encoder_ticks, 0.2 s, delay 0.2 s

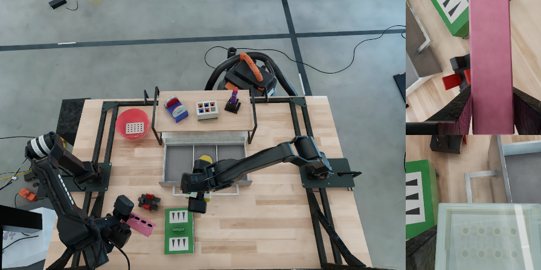R joints 12 123 100 -41 10 17, -78 50 110, 7 48 -87, 99 -14 0, 68. L joints -63 90 64 -66 -30 -29, -190 269 138, 25 -41 -88, -76 48 -44, 30. Camera -291 -10 1029, 43 2 -90, -2 -100 -3
2189,3445,3186,1585,2163,2243,68,1329,3072,2772,1298,1708,1717,30

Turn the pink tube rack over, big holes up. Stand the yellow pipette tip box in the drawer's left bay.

2113,3496,3294,1548,2115,2145,28,1333,3106,2828,1216,1659,1711,0
